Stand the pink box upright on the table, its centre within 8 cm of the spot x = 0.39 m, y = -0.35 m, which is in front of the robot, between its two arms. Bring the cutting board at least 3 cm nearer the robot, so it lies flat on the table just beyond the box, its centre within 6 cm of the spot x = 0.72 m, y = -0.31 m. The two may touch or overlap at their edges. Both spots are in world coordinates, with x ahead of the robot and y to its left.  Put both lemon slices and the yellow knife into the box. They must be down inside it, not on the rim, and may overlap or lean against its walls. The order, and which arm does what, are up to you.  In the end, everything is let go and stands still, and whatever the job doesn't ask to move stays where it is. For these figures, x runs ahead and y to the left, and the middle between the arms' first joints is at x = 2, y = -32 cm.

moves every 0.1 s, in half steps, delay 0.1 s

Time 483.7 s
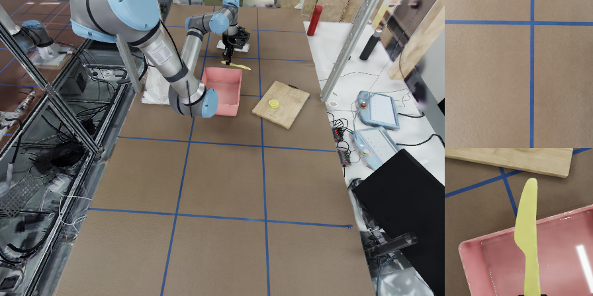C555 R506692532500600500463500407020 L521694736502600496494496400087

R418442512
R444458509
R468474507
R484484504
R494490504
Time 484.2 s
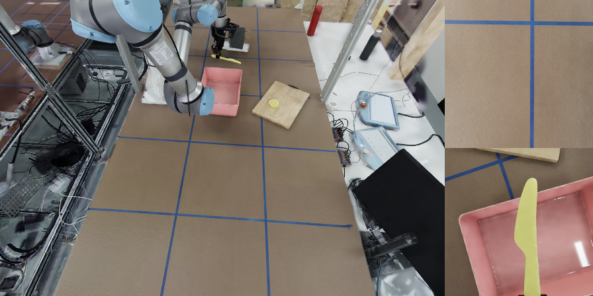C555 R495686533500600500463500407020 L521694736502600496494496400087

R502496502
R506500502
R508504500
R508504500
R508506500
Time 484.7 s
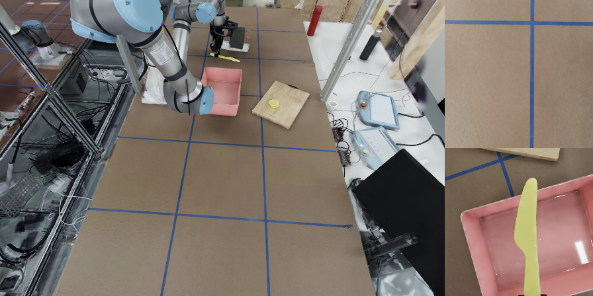C555 R495685534500600500463500407020 L521694736502600496494496400087

R506504498
R502504498
hold
hold
hold
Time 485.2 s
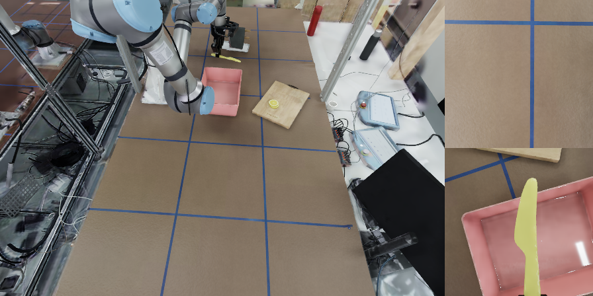C555 R496685534500600500463500407020 L521694736502600496494496400087

hold
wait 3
R498512504
R500554512
R501612522
R499680526
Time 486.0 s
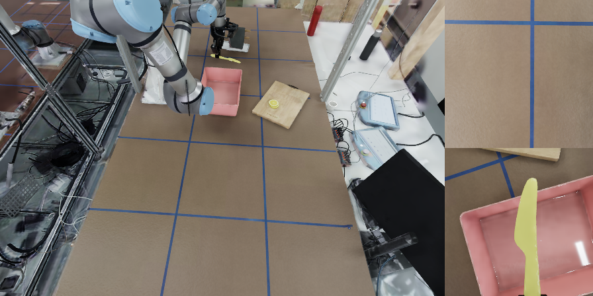C555 R495687534500600500463500407020 L521694736502600496494496400087

R491738524
R490702516
R480724504
R470726491
R466722483
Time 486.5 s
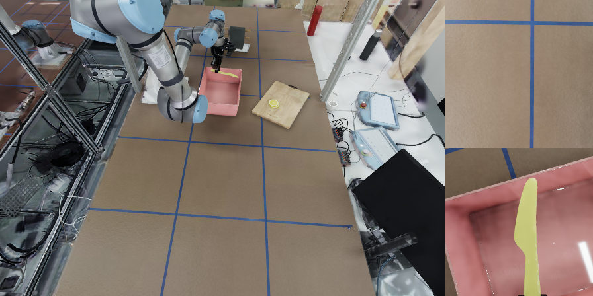C555 R494719537500600500463500407020 L521694736502600496494496400087

R467688479
R476632483
R486582486
R492544492
R498522496
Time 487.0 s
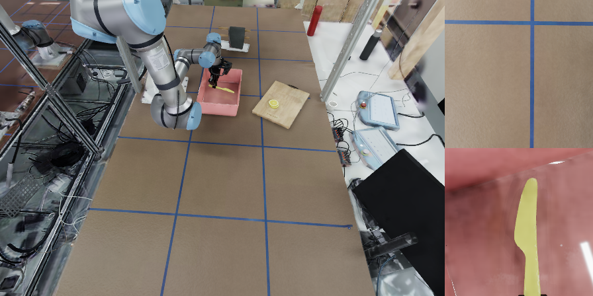C555 R490741535500600500463500407019 L521694736502600496494496400087

R500512498
R500506498
hold
hold
hold
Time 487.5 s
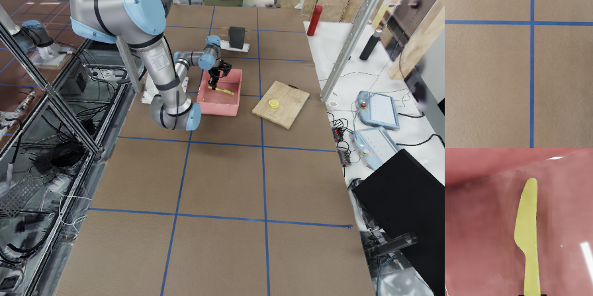C555 R489743534500600500463500407019 L521694736502600496494496400087

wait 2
R500510502
R500522502
R500530502
R500526502
R500518500
R500512500500502500514
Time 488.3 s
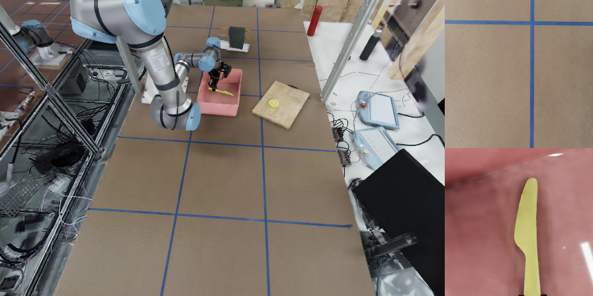C555 R489746535500600500463500407019 L521694736502600496494496400087

R500506500500502500513
R500504500500502500513
R500502500500500500513
R500500500500500500511
hold
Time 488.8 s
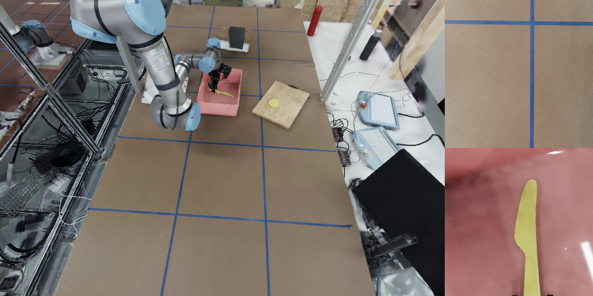C555 R489747534500600500462500408033 L521694736502600496494496400087

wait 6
R502472500
R506444498
R536412489
R567386478
R601380468
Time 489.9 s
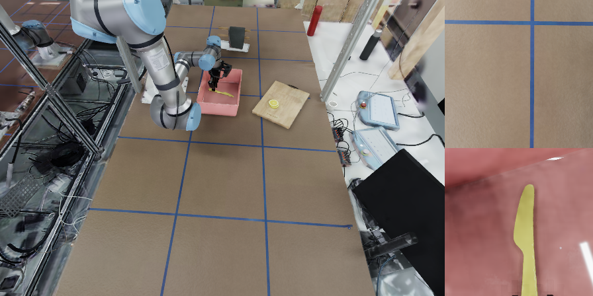C555 R490742534500600500462500407033 L521694736502600496494496400087

R627380459
R605410467500500500540
R615412463500510500540
R621414461500518500540
R635406457500526500540
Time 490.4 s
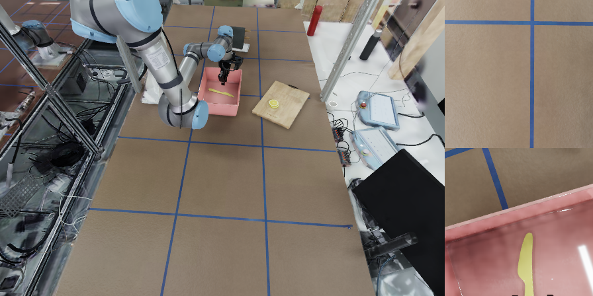C555 R506727528500600500461500408039 L521694736502600496494496400087

R649402452500532500533
R617424461500526500518
R583446474500518500505
R548468485502510500506
R526482493
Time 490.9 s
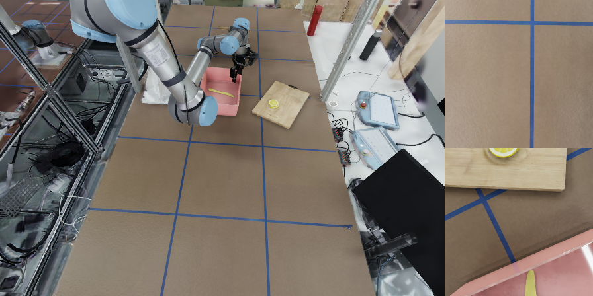C555 R525714522500600499450499414079 L521694736502600496494496400087

R514490498
R508494500
R504496502
hold
hold
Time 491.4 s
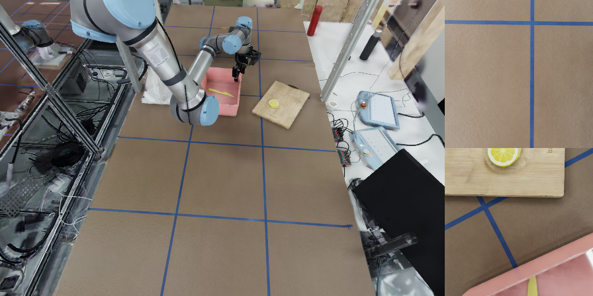C555 R526713521500600500449500414079 L521694736502600496494496400087

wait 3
R506506500
R530522499
R564544498
R604568491
R642588481
R669604466
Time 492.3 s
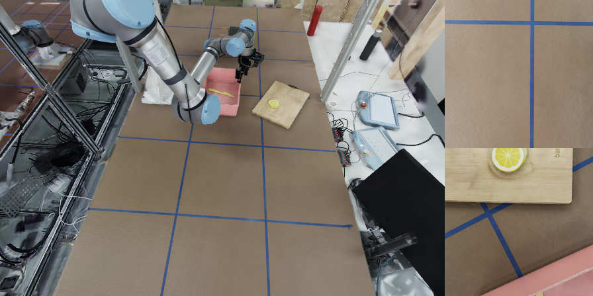C555 R535719521500600500449500414079 L521694736502600496494496400087

R687612447
R690614431
R684606418
R666594410
R640576415
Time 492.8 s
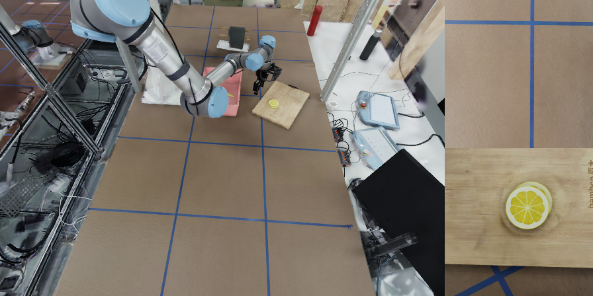C555 R562736513500600500449500414079 L521694736502600496494496400087

R604556429
R567536450
R539520469
R522508483
R510502492
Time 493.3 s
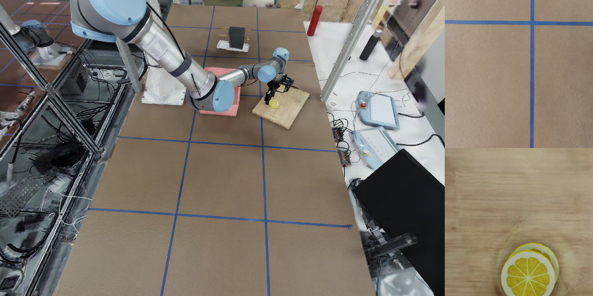C555 R574743505500600500449500414079 L521694736502600496494496400087

R506500496
hold
hold
hold
hold
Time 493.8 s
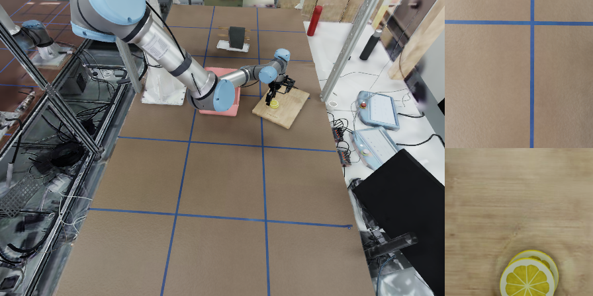C555 R575743504500600500449500414079 L521694736502600496494496400087

hold
R508504496
R518510492
R528516487
R534520483
R530518485
R524514487
R518510490
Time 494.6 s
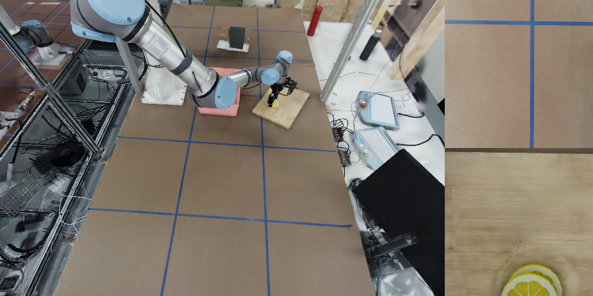C555 R578745502500600500449500414079 L521694736502600496494496400087

R512506494
R506504496
R504502498500500500460
R502502498500500500460
R502502500500500500460
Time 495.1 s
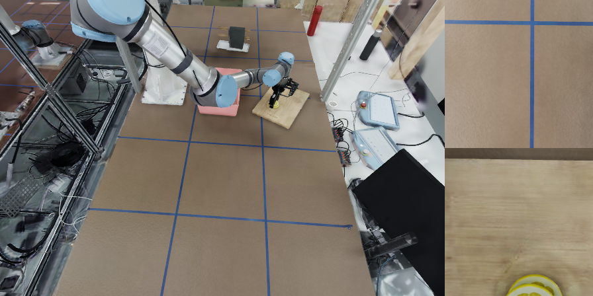C555 R580745502500600500449500414079 L521694736502600496494496400087

R500500500
R500500500500500500460
R500500500500500500460
R500500500500500500460
R500500500500500500460
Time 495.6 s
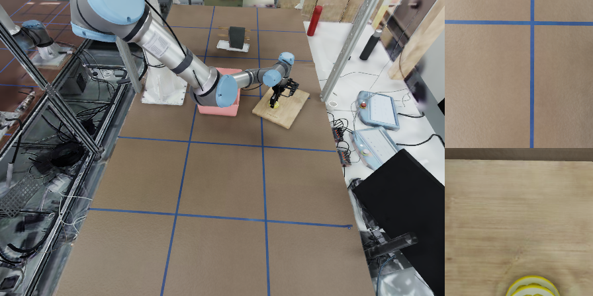C555 R580746501500600500449500414057 L521694736502600496494496400087

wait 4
R494476500
R488450500
R452426503500494500490
R420412502498486500490
R388406505498480500490
R364406507498476500490
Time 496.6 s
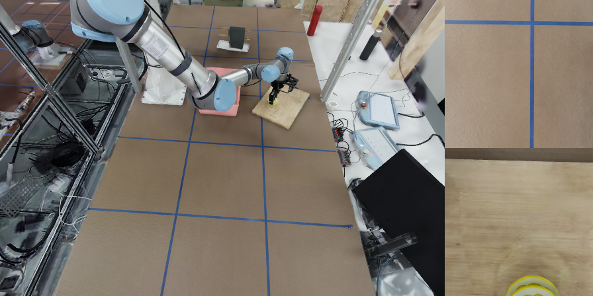C555 R575736502500600500451500413057 L521694736502600496494496400087

R350408510500472500490
R344408508500472500490
R378430505500478500490
R376430505500478500490
R374428507500476500490
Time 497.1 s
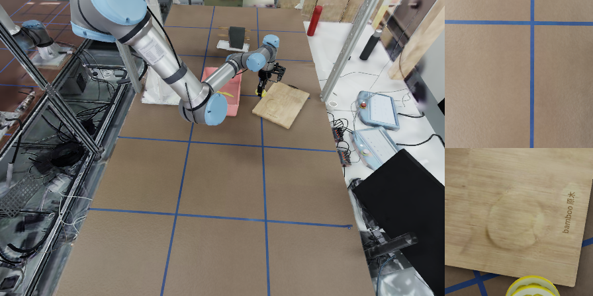C555 R555723504500600500463500407057 L521694736502600496494496400087

R364422507500474500490
R352416510498472500490
R346412510498470500490
R344410510498470500490
R342408508500470500490
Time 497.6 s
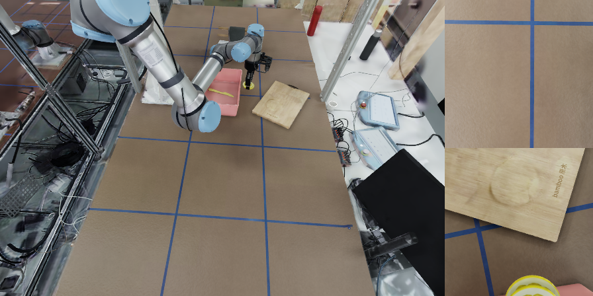C555 R534711506500600500477500403057 L521694736502600496494496400087

R342408508500470502490
R378430505500478502490
R416452502500484502490
R450474499500492500490
R474488499
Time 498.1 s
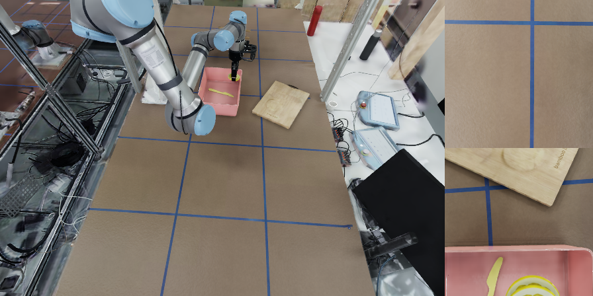C555 R516699507500600500488500401057 L521694736502600496494496400087

R486496498
R492500498
R496500498
hold
hold
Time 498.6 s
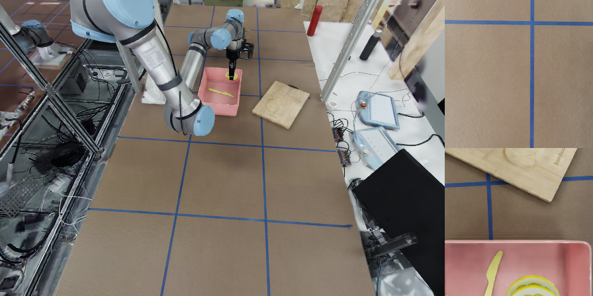C555 R514699507500600500489500401057 L521694736502600496494496400087

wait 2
R504520504
R504570510
R502640516
R494708514
R484754508
R482710502
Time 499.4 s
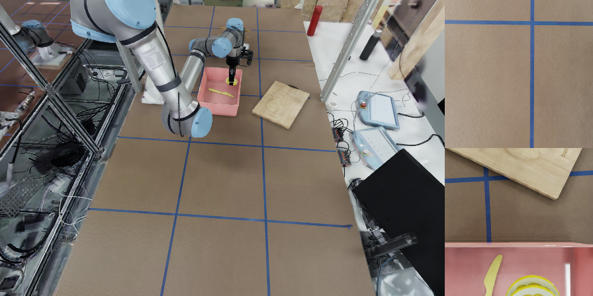C555 R515716509500600500489500401057 L521694736502600496494496400087

R476702493
R476660489
R482614490
R486572492
R492540496
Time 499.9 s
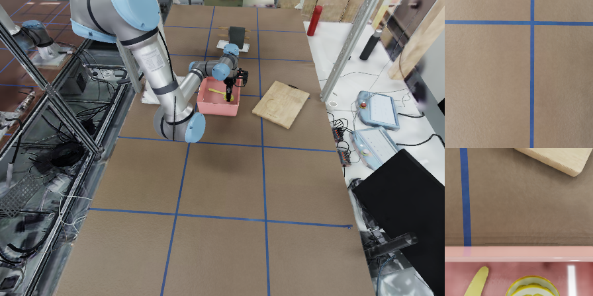C555 R512740508500600500489500401057 L521694736502600496494496400087

R496520498
R498510500
R500504500
hold
hold
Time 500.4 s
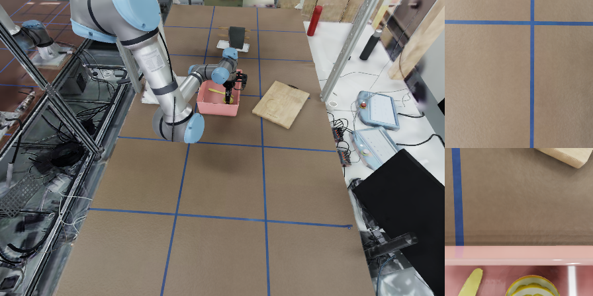C555 R511744507500600500489500401057 L521694736502600496494496400087

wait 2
R500510500
R500522500
R500530500
R500526500
R500520500
R500512500500500500514
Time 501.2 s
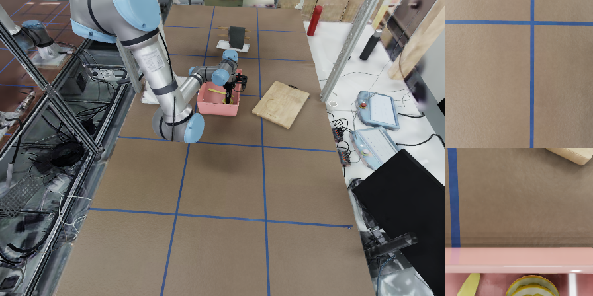C555 R511747507500600500489500401057 L521694736502600496494496400087

R500506500500500500512
R500504500500500500512
R500502500500500500512
R500500500500500500511
hold
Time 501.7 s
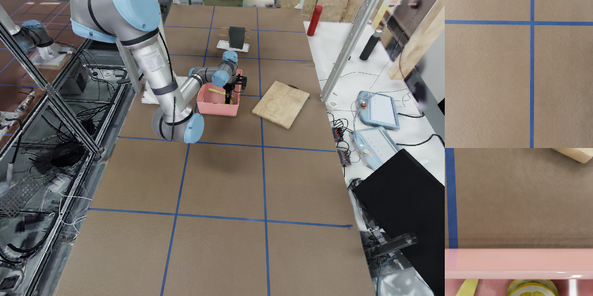C555 R511748507500600500489500401070 L521694736502600496494496400087

hold
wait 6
R500474500
R500448500
R502408500
R506376498
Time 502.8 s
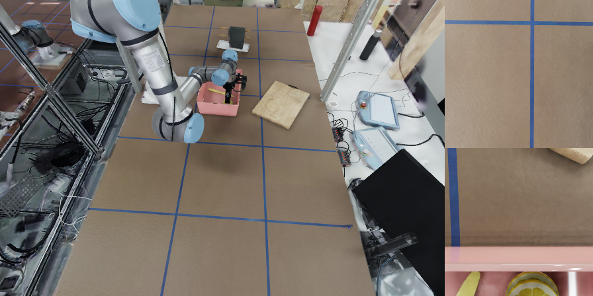C555 R511744507500600500489500401069 L521694736502600496494496400087

R528358489
R546348483
R577358470498514494500
R601372460496530488500
R585406466496530488500
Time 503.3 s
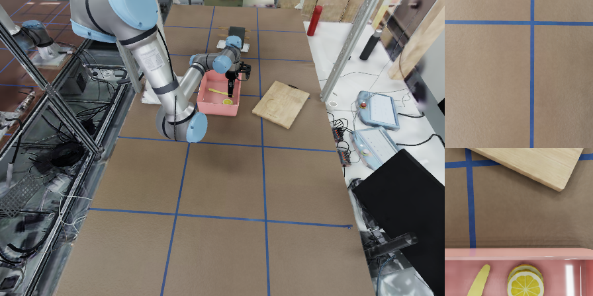C555 R516726505501600500488500401069 L521694736502600496494496400087

R563438476498524492500
R540464487498516494500
R522480493500508498500
R512490498
R506494500
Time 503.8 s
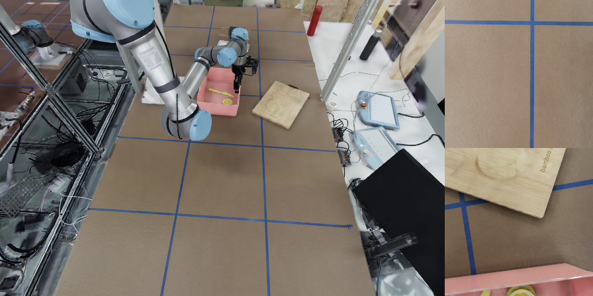C555 R525717502504600498476499403069 L521694736502600496494496400087

R504496500
hold
hold
hold
hold
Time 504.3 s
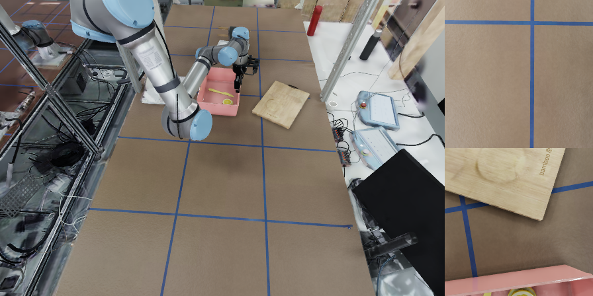C555 R525716502504600498476499403069 L521694736502600496494496400087

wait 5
R504506502
R522514503500502498500
R550528505498504498500
R586544504498508496500
R626558501498512494500
R660570494498516494500
R688580483498518492500
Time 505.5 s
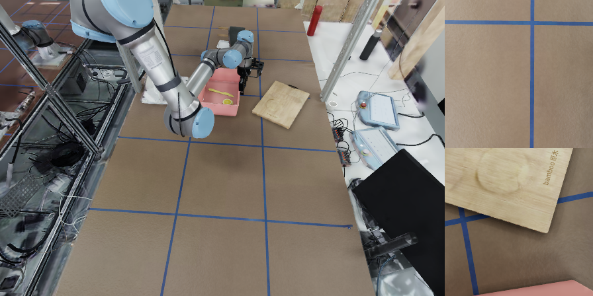C555 R534721502506600497474499404069 L521694736502600496494496400087

R709584469498520492500
R723584453498522492500
R730580434498522492500
R730574416498524492500
R724564401498524490500
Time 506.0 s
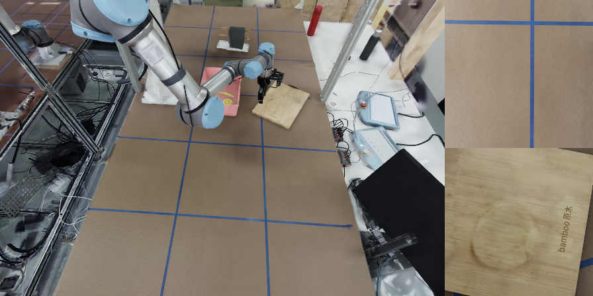C555 R564735497509599495464498407069 L521694736502600496494496400087

R711552387498524490500
R693540377498522490500
R671528374498522492500
R647518378498520492500
R621508389498516494500
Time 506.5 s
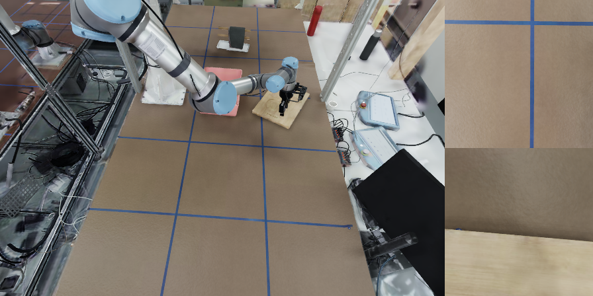C555 R594743481513599492453499412069 L521694736502600496494496400087

R596502406500514496500
R568498430500510496500
R545496455500506498500
R527494473
R516494486
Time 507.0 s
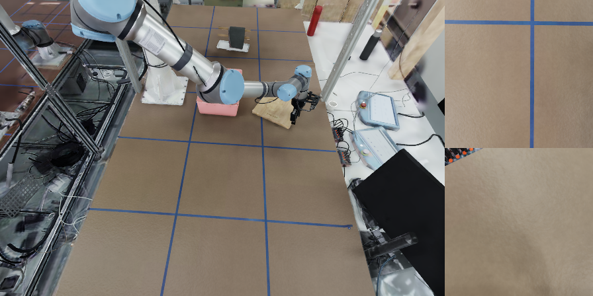C555 R608745468514599491448499415069 L521694736502600496494496400087

R510494494
R506494498
R504494500
R504496500
R502496500
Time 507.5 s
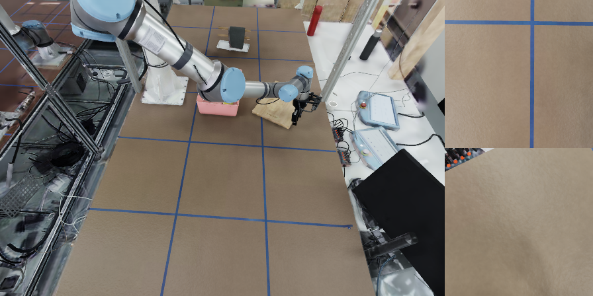C555 R609744467514599491447499415069 L521694736502600496494496400087

hold
hold
hold
hold
hold
hold
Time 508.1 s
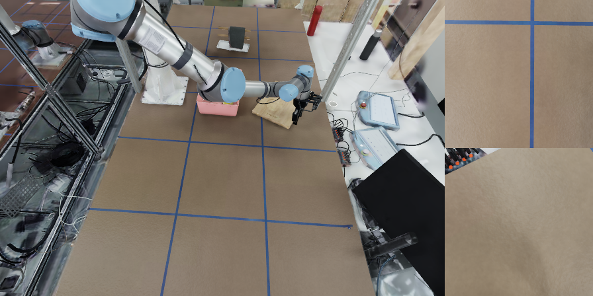C555 R609744467514599491447500415069 L521694736502600496494496400087

R500504498
R500504498
R500516498
R500526498
R500534502
R500534508
R498530508
R500522508
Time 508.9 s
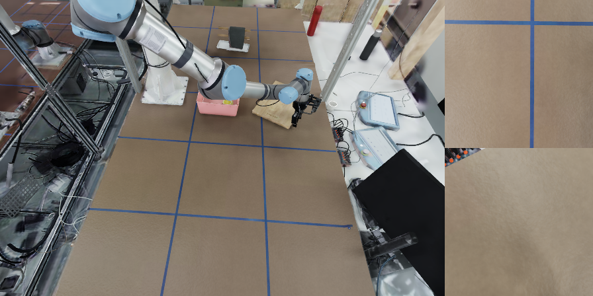C555 R609748466514599490447499415069 L521694736502600496494496400087

R494514516
R489506522
R483502532
R479498539
R473500539
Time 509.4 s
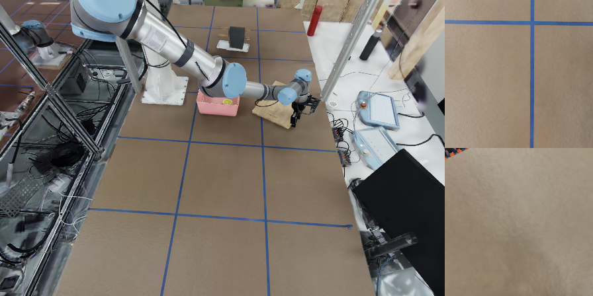C555 R608749469514599491447500415069 L521694736502600496494496400087

R473498539
R469498547
R469498547
R467498547
R467498549
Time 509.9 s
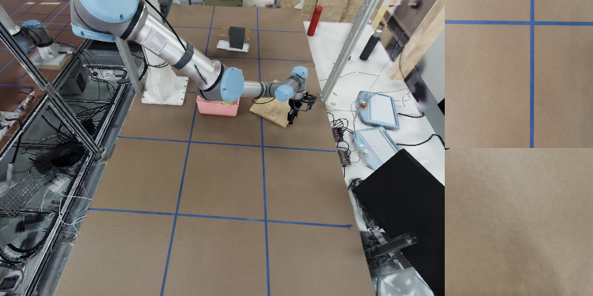C555 R605749474515598490447500415069 L521694736502600496494496400087

R471500545
R469500545
R469500545
R469498545
R467498547
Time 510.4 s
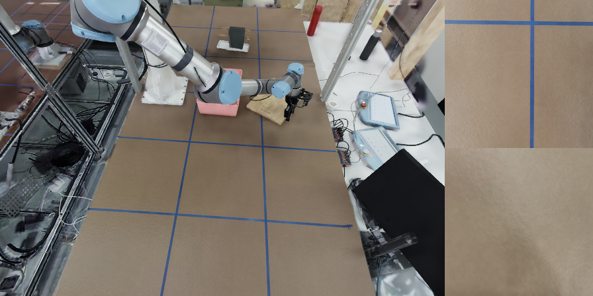C555 R601748479515598490447500415069 L521694736502600496494496400087

R473500539
R477500535
R477500533
R483500526
R486500520
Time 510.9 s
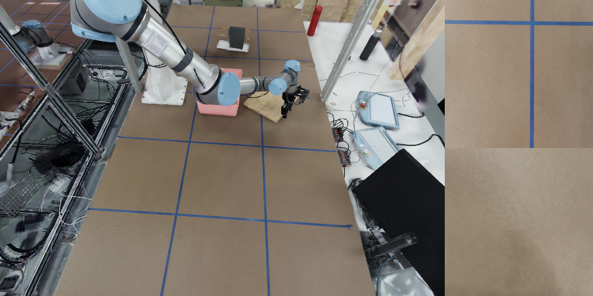C555 R598748484515598490447500415069 L521694736502600496494496400087

R492490512
R498478506
R500450504
R502426504
R490388500502500504518
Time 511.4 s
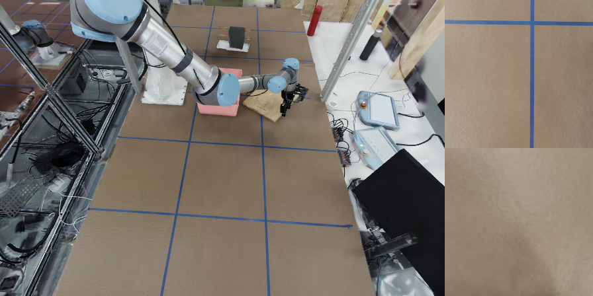C555 R597746485514599491447500415069 L521694736502600496494496400087

R474360501506500508518
R436354506508500512518
R404356506510500514518
R374368509510500516506
R394404507508500512500
